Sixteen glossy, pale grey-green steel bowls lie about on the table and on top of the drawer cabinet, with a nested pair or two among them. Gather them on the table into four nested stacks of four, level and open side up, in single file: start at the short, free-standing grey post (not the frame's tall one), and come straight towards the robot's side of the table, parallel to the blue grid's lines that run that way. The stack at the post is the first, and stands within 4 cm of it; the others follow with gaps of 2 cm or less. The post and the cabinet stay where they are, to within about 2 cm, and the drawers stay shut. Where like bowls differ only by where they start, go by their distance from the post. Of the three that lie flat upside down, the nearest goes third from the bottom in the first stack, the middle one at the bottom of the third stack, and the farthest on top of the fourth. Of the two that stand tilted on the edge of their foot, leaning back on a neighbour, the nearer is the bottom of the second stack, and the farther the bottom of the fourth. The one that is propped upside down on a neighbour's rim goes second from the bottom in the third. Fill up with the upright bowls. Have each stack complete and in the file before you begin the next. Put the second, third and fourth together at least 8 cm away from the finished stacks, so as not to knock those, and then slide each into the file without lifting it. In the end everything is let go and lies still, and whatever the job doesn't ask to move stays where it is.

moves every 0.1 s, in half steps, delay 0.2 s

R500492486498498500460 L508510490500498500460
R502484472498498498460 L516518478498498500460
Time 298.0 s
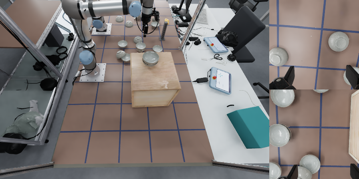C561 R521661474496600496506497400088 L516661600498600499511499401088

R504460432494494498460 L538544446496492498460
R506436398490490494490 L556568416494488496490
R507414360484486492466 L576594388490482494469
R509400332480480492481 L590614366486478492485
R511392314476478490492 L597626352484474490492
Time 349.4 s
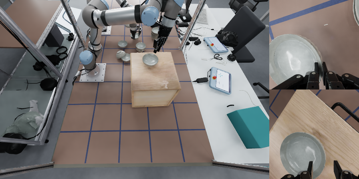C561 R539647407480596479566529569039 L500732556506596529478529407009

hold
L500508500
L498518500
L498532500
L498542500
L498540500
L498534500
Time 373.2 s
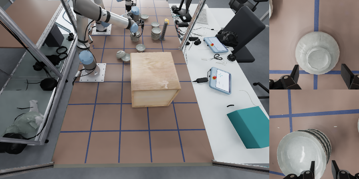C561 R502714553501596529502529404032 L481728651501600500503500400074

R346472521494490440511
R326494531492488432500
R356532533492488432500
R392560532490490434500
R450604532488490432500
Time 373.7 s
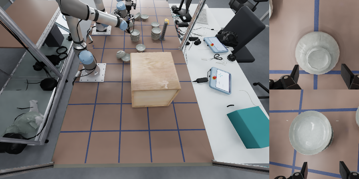C561 R481707555528593526516522404058 L481728651501600500503500400074

R496642532486492432500
R534668532484492434500
R558684530484494436500
R560664524486496452500
R556640518490498466500
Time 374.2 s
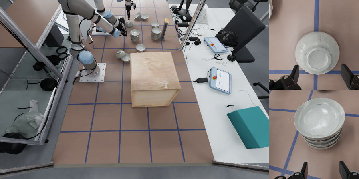C561 R478726560557579522526508404058 L481728651501600500503500400074

R544600512494498480500
R532568508498498490500
R520540506
R514522502
R508510502
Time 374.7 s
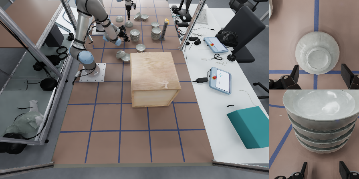C561 R485743562567571520528500404058 L481728651501600500503500400074

R504504502
hold
hold
hold
hold
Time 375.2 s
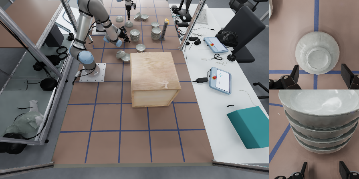C561 R486745563567571520528501404058 L481728651501600500503500400074

R508500502
R514500504
R522500506
R528500508
R532500508
R532500508
R532500508
R532502508
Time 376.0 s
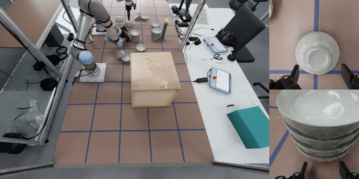C561 R490745564567571520528501404058 L481728651501600500503500400074

R534502510
R534502510
R542502512
R548500514
R554500516
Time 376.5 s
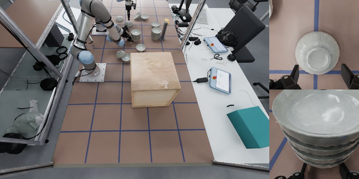C561 R495745565567571520528501404058 L481728651501600500503500400074

R560500518
R564500520
R566502520
R568502520
R568502520
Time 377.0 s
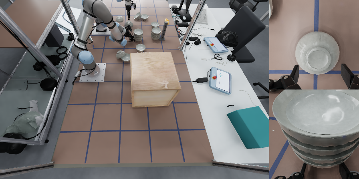C561 R503745568567571520528501404058 L481728651501600500503500400074

R568502520
R568502520
R568500520
R568500520
R566500520
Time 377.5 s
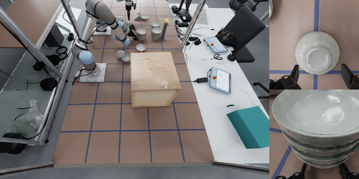C561 R513745571567571520528501404058 L481728651501600500503500400074

R562500518
R554502516
R548502514
R536502510
R526502508
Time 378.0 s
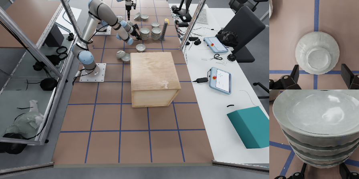C561 R523745574567571520528501404058 L481728651501600500503500400074

R516502504
R508502502
R504500502
hold
hold
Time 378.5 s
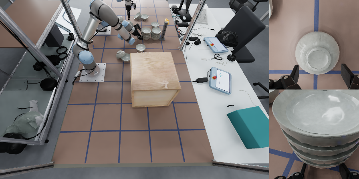C561 R527745575567571520528501404058 L481728651501600500503500400074

hold
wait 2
L500516502
L500530502
L500548502
L498562500
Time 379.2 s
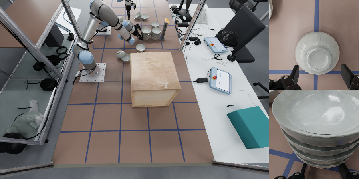C561 R527745575567571520528501404058 L481728651501600500503500400074

L498558500
L498548500
L498534500
L498522500
L500512500
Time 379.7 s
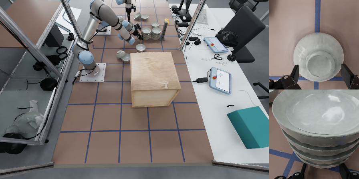C561 R527745575567571520528501404058 L481736651501600500503500400074

L500506500
L500504500500500502460
L500502498500500502460
L500502498500500502460
L500500500500500500460
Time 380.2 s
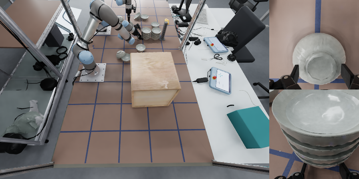C561 R527745575567571520528501404058 L481738651500600500503500400074

L500500500500500500460
L498500500500500500460
L498500500500500500460
R494500498 L498492500
R486498494 L498484500
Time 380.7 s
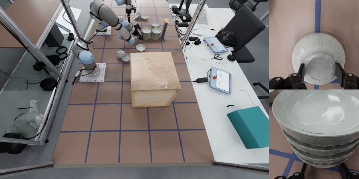C561 R527745575567571520528501404058 L481738651500600500503500400056

R452484484504500498482 L502454490494504504490
R422470474508500498482 L506426482488506508490
R394432464522502494482 L520400442470514520490
R374396458534504494490 L532384404452524530490
R370362456546504492495 L542380368432532540490
R370338454556504492500 L545380344416538546490
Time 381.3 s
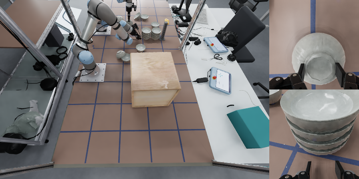C561 R517739572569569524528505404040 L482729647494600492500492400056

R376322454564504492500 L547388334404538548490
R380312456570502494500 L549392330396538548490
R386306458572502496500 L551398330390536544490
R392302458572500498500 L553402332388534542490
R398298462570498500500 L555406330384530538490
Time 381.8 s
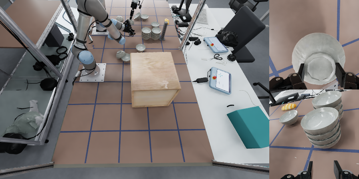C561 R500717566572557540527530408039 L488715626469585457489452413056

R402296464568496502500 L557408330384526536490
R420310480560496502500 L561408324382520534490
R440324494552494502500 L563408320382514532490
R474374514538496502500 L561414330396508528490
R504420530526496502500 L559422340408504526490
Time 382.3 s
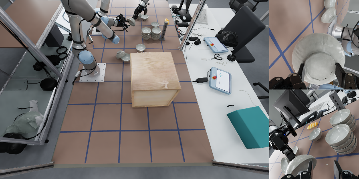C561 R485686561571539558527560425039 L496701600446539426492409458056

R518460532516498502500 L550440372432500518490
R524484530508498502500 L540454402452498514490
R520498522 L526472436470498508490
R514502514 L516484462484498504490
R508504508 L508492480492500502490
